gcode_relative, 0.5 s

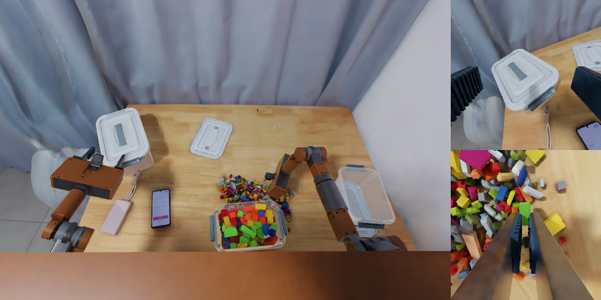R 464 -206 48, 6 13 -99, 92 -40 0, 6. L 460 400 313, 93 2 -37, -11 -94 -33, 88. Base. Camera 64 -2 920, 57 0 -83, 0 -100 0

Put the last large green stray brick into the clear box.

T1 G91 G1 X-4.3 Y5.0 Z21.9 A-0.3 B1.4 C-10.3 S0.0
